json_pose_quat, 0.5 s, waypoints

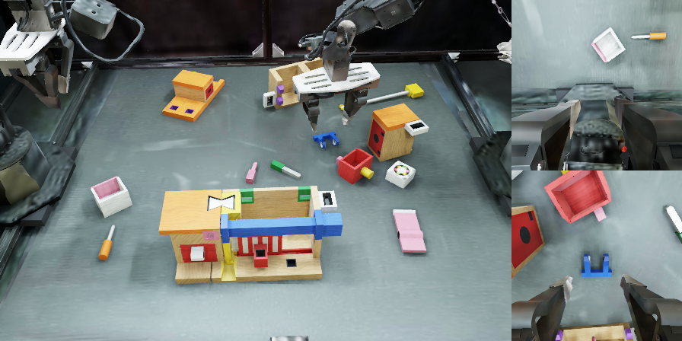R 119 -114 53, 12 4 -99, -27 96 0, 55. L -10 316 217, 0 -4 -100, -100 4 -1, 32. Camera -562 8 586, 72 3 -70, 1 -100 -3
{"right": {"position": [0.119, -0.114, 0.053], "rotation": [0.063, -0.134, 0.989, 0.010], "gripper": 0.055}, "left": {"position": [-0.010, 0.316, 0.217], "rotation": [0.012, 0.694, -0.720, 0.016], "gripper": 0.032}}

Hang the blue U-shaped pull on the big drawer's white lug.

{"left": {"position": [-0.006, 0.318, 0.210], "rotation": [0.000, 0.706, -0.708, 0.004]}}
